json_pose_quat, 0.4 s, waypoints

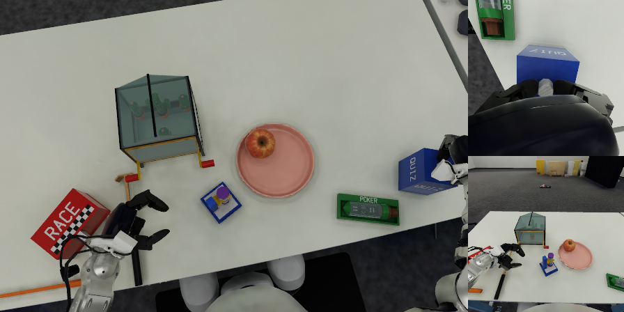R 272 -475 122, 1 1 -100, 97 -25 1, 17, tips -19 73 129, -19 96 123, -47 35 52. L 269 143 115, -5 -86 -51, 100 -7 1, 36, tips 21 61 133, 18 101 131, 49 36 55. Camera 181 6 755, 30 -5 -95, -18 -98 0
{"right": {"position": [0.272, -0.475, 0.122], "rotation": [0.000, -0.791, -0.611, -0.004], "gripper": 0.017, "thumb": [-0.019, 0.073, 0.129], "index": [-0.019, 0.096, 0.123], "middle": [-0.047, 0.035, 0.052]}, "left": {"position": [0.269, 0.143, 0.115], "rotation": [0.342, 0.636, 0.591, -0.360], "gripper": 0.036, "thumb": [0.021, 0.061, 0.133], "index": [0.018, 0.101, 0.131], "middle": [0.049, 0.036, 0.055]}}

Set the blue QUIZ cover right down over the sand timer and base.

{"right": {"position": [0.281, -0.465, 0.144], "rotation": [0.000, -0.780, -0.626, -0.004], "gripper": 0.000}, "left": {"gripper": 0.042, "thumb": [0.021, 0.062, 0.133], "index": [0.018, 0.100, 0.130]}}
